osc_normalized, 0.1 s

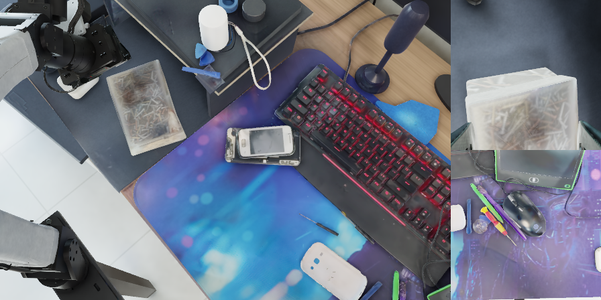R 276 -278 311, 44 0 -90, -2 -100 -1, 98. L 280 462 113, 48 13 -86, 82 -40 40, 63. Camera 159 8 746, 24 27 -93, 75 -66 0

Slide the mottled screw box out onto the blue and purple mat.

[0.000, 0.000, 0.000, 0.000, 0.000, 0.000, -1.00, 0.015, 0.003, 0.003, -0.005, 0.014, -0.013, -0.26]
